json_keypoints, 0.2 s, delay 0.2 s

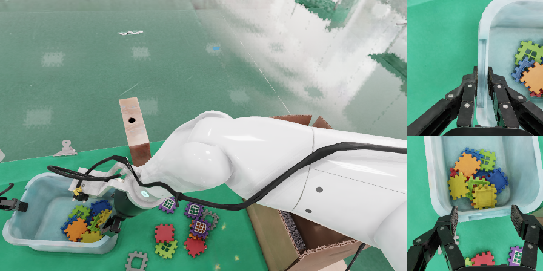R 489 56 155, 26 42 -87, 92 -37 9, 71. L 566 282 108, 28 -14 -95, -26 -96 7, 13. Camera 222 -55 745, 60 -22 -77, -23 -97 10
{"right": {"points": [458.5, 5.4, 259.5, 447.6, 73.1, 151.2, 531.3, 39.6, 159.6]}, "left": {"points": [532.1, 299.0, 221.9, 561.6, 265.6, 109.2, 570.3, 297.8, 106.9]}}

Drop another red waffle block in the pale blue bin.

{"right": {"points": [454.4, -39.1, 251.5, 433.9, 22.3, 140.7, 518.2, -11.6, 143.7]}, "left": {"points": [532.1, 299.0, 221.9, 563.0, 270.6, 108.9, 569.0, 292.9, 107.3]}}
